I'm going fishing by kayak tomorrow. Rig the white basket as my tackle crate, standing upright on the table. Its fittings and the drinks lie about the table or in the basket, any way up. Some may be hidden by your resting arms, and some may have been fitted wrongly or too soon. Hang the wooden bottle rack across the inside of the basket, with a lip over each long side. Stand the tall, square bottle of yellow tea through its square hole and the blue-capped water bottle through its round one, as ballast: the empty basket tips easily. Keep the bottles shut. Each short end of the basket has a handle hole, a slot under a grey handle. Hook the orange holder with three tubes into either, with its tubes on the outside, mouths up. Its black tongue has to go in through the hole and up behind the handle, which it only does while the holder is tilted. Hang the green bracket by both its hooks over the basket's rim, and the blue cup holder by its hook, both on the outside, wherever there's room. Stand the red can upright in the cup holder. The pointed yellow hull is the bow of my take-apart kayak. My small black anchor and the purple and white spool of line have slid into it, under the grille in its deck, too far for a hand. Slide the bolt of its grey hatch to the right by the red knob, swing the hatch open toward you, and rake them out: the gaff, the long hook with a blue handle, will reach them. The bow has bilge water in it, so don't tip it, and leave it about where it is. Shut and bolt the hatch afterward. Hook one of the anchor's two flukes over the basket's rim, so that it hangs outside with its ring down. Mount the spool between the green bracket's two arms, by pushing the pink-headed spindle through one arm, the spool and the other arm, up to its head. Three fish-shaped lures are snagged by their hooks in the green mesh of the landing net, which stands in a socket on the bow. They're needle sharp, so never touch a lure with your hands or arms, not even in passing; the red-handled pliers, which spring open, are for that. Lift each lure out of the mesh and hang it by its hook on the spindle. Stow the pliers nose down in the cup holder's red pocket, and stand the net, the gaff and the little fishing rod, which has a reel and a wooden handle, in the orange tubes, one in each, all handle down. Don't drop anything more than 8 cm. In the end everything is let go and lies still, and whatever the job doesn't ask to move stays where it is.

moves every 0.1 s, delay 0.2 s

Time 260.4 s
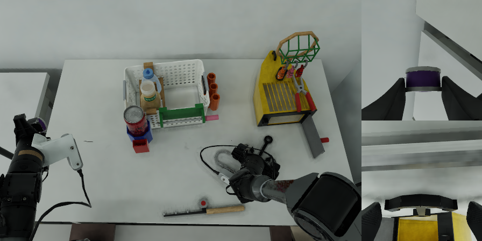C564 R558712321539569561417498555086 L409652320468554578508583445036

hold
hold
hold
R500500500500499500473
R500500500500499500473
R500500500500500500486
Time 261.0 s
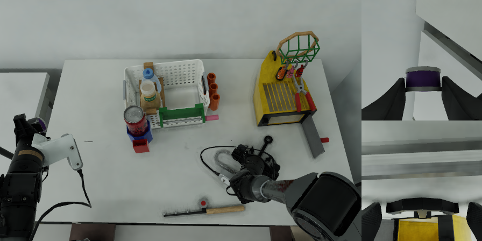C564 R559712321539570561416499555079 L409652320468554578508583445036

R500500500500500500489
R500500501500500500489
R500500500500500500489
R501488499
R502477498500501500490
R511473489500505503490
R520474481501510505490
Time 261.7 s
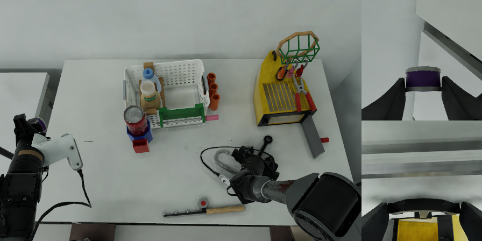C564 R558711320538570560416499554071 L409652320468554578508583445036

R524478479503515508490
R523482481504517511490
R515483489506518514490
R508482496508518515490
R500481503509517516490
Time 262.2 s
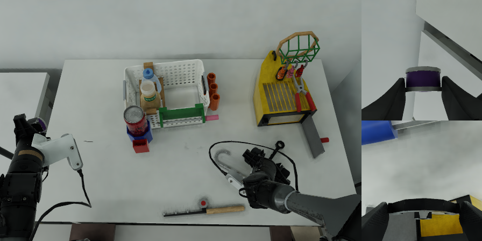C564 R564702313538574556427486567071 L409652320468554578508583445036

R495479508509516517490
R489476515510516518490
R486474518511515519490
R483472521512514519490
R482470523512514520490
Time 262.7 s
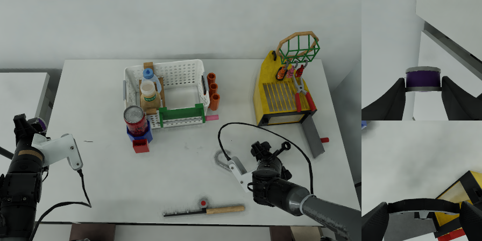C564 R563696314534575556447466578071 L409652320468554578508583445036

R480468526512513520490
R478466527512513520490
R477465529513512521490
R476463530513512521490
R476462531513511522490
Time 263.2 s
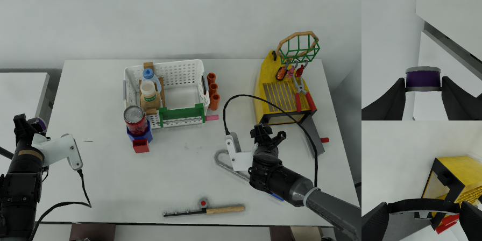C564 R558686322529575560473446580071 L409652320468554578508583445036

R475461532513511522490
R475460534513510522490
R474459535514510523490
R474458535514509523490
R473457536514509523490
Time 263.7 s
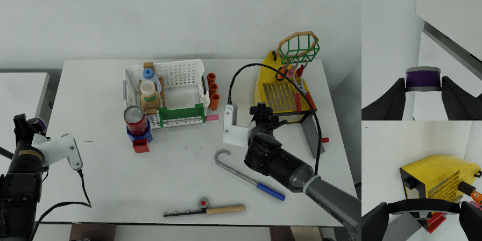C564 R551674332523572565504432573071 L409652320468554578508583445036

R473456537514509524490
R473454537515508524490
R472454538516508525490
R472453538516508525490
R472454539516508526490
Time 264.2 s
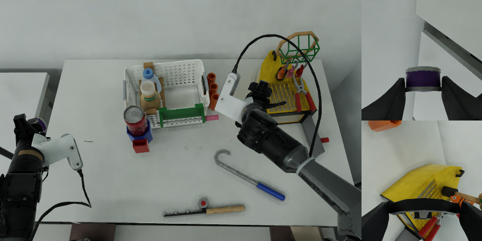C564 R545664344518569570534429561071 L409652320468554578508583445036

R473454539516507526490
R473456540516507527490
R472456540516507527490
R470458541516507528490
R469460541516506528490
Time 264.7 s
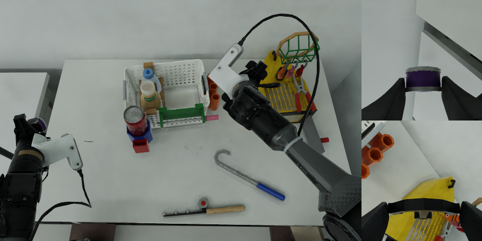C564 R538657356515566574561435545071 L409652320468554578508583445036

R469464542516507528490
R468467542516507528490
R467472542516507529490
R467476542515506529490
R473470531515502523490
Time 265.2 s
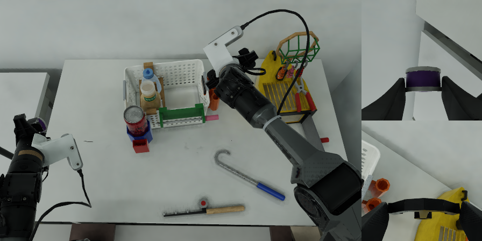C564 R531659370513564575584452526071 L409652320468554578508583445036

R474472529514502521490
R474474529514502521490
R473473529514502521490
R476474525514500519490
R479471521514499517490
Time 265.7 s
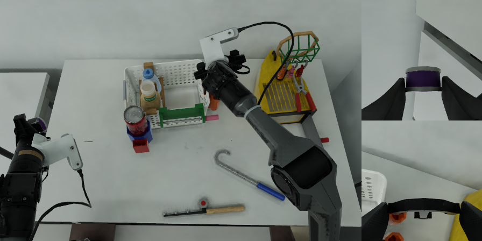C564 R525669380512566574594468512071 L409652320468554578508583445036

R481466518515497515490
R480462517515496513490
R481462515514495511490
R484464512513494508490
R485466511513494507490
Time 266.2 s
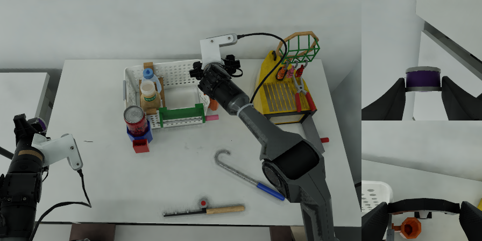C564 R523676384511566575598479504071 L409652320468554578508583445036

R485469510512493507490
R485471509511493507490
R485474509511493506490
R485476508510493506490
R485475507510493506490
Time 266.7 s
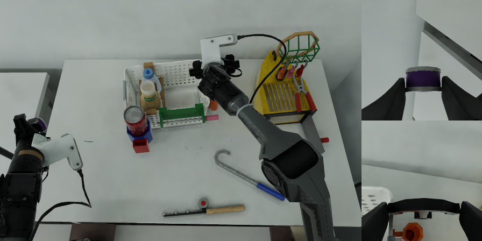C564 R523676385510564577598481503071 L409652320468554578508583445036

R485475506509493505490
R485475506508493505490
R485475506508493505490
R485475506508493505490
R486475506508493505490
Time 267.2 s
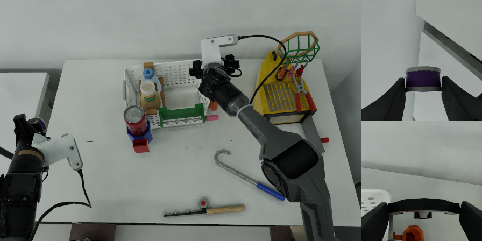C564 R522676385510562578598481502071 L409652320468554578508583445036

R486476505508493505490
R486477504507494505490
R487478503506495504490
R490480502505497504490
R491481502505497503490
R492484501504498503490
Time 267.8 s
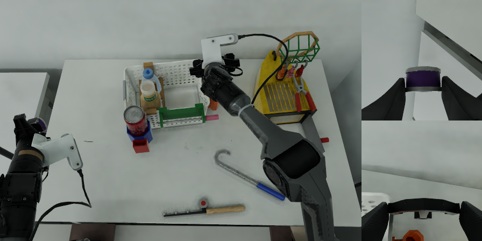C564 R522675387507561579598482505071 L409652320468554578508583445036

R494488500502499502490
R501494501
R506499501
R509502501
R509504501
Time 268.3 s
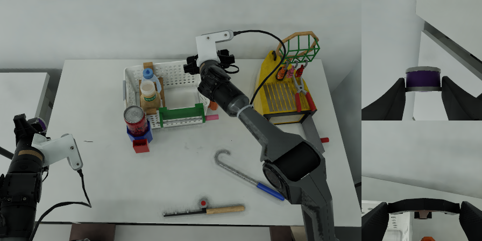C564 R517670387501557582599486509071 L409652320468554578508583445036

R508503501
R505502501
R502502500
hold
hold
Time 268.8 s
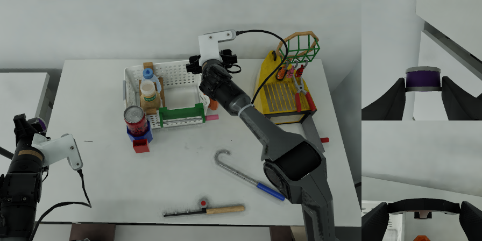C564 R519671387503558581599485507071 L409652320468554578508583445036

hold
R498505500
R496509499498499501490
R496511498
R495514498497499502490
R495515498497499502490
R494516498497499502490
R494518498497499503490
R494518498496498503490
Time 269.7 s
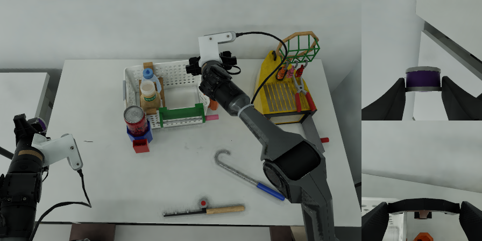C564 R519673386503560580599486507071 L409652320468554578508583445036

R494519499495498504490
R495518499496499504490
R497515500497499503490
R497512500497498503490
R496512500497498503490
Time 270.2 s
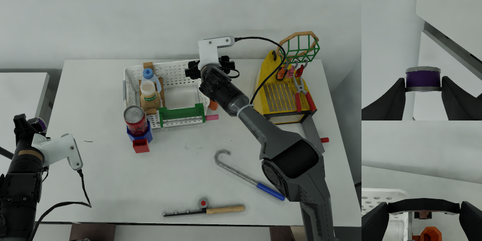C564 R518678386501563577599490508071 L409652320468554578508583445036

R496513500497498503490
R496513500497499503490
R496510500498499502490
R496508500
R497505500
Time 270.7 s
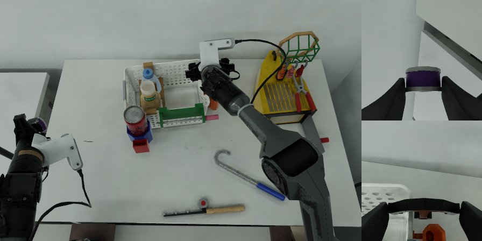C564 R517681385499566575599493508071 L409652320468554578508583445036

R497504500
R496504500
R497504500
R497504500
R498503500
R499502500
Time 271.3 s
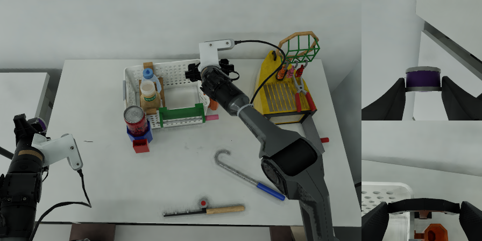C564 R517681385498566575599493509071 L409652320468554578508583445036

hold
hold
hold
R500500500500500500517 L512492499503504497490
R500500500500500500517 L524484499505507494490
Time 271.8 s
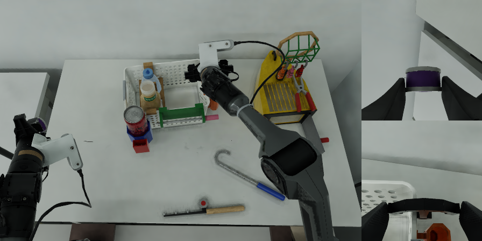C564 R517682385497567575599494509071 L409652320468554578508583445036

R501493491500500500511 L537481501507511492490
R502486482 L543481503508513491490
R502485480 L535487503506512492490
R504483474498502504500 L536489504506512492490
R508484469495504507500 L540489507507514492490
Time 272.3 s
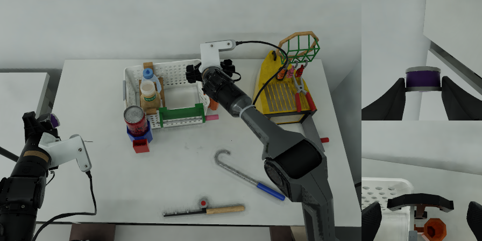C564 R518678383497566575599495509086 L421647321483551584508586450036

R507488471494505507500 L536489507508513493490
R509493471492507510494 L538490507508513492490
R512498470490509512494 L541492507508514492490
R512504473490508511500 L537495506507513493490
R513506474489509512494 L538497506506513492490
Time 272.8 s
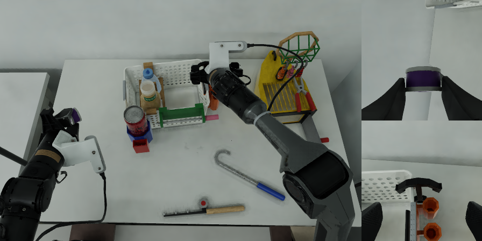C564 R520670373493568573600505505083 L434644323502546589507589454036

R513507473488510513494 L541499507506514492490
R511509477489509512500 L536500506505512493490
R509511476488509512494 L538501506505511492490
R508513475487509513494 L541502505506512492490
R507514478488508512500 L536501504505510492490
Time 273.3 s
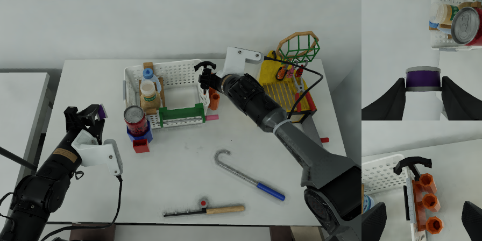C564 R525667362487573567597524492073 L451644325524538589506591459036

R506516477487510514494 L532501503505509492490
R505518475486511515494 L532501503504508491490
R503520474484512518491 L527501502504507492490
R501521475483513519494 L521501502503505493490
R499523477483513519491 L521502501503505493490
